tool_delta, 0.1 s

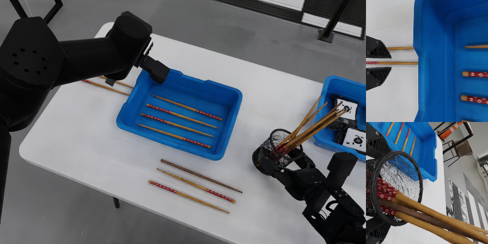R 240 741 309, -35 41 84, 91 36 20, 86. L -219 768 550, -40 90 15, -35 0 -94, 17. Camera 835, 0 89 46, 100 0 0

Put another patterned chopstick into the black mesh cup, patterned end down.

R500500500500500500459 L501500504499499500499
